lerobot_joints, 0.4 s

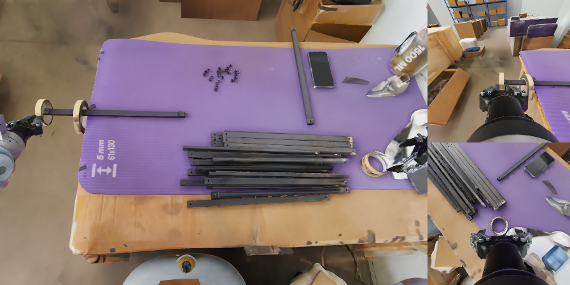R joints -101 -36 17 48 73 6 -72, 436 -676 99, 13 15 -98, 77 -64 1, 102. L joints -23 -7 66 -104 -99 24 -27, 591 456 66, 77 8 -64, 4 -100 -8, 17. Camera 161 -16 863, 39 -9 -91, -3 -100 9
{"right_j1.pos": -101.3, "right_j2.pos": -35.7, "right_j3.pos": 17.5, "right_j4.pos": 48.2, "right_j5.pos": 73.5, "right_j6.pos": 5.6, "right_j7.pos": -71.8, "right_grip.pos": 99, "left_j1.pos": -23.5, "left_j2.pos": -6.8, "left_j3.pos": 66.1, "left_j4.pos": -103.7, "left_j5.pos": -98.6, "left_j6.pos": 23.9, "left_j7.pos": -26.7, "left_grip.pos": 17}

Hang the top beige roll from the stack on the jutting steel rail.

{"right_j1.pos": -107.9, "right_j2.pos": -34.4, "right_j3.pos": 20.6, "right_j4.pos": 48.7, "right_j5.pos": 74.8, "right_j6.pos": 6.4, "right_j7.pos": -67.8, "right_grip.pos": 100, "left_j1.pos": -22.5, "left_j2.pos": -11.8, "left_j3.pos": 66.3, "left_j4.pos": -108.8, "left_j5.pos": -102.5, "left_j6.pos": 21.1, "left_j7.pos": -36.3, "left_grip.pos": 13}
